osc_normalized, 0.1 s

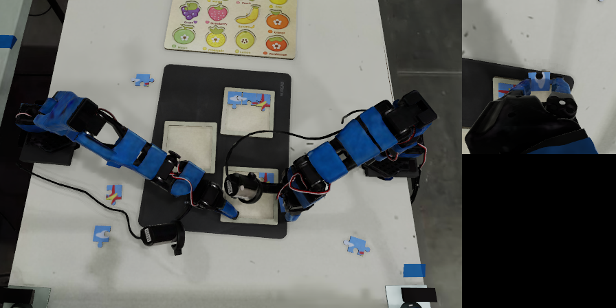R -125 -138 42, -2 4 -100, -98 -17 1, 36. L -152 -41 28, -33 -80 -50, 19 46 -87, 2. Camera -266 -31 681, 33 1 -94, 7 -100 2

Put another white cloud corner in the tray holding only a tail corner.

[0.028, 0.087, -0.001, 0.011, 0.007, -0.077, 0.48, 0.000, 0.000, 0.000, 0.000, 0.000, 0.000, 0.98]
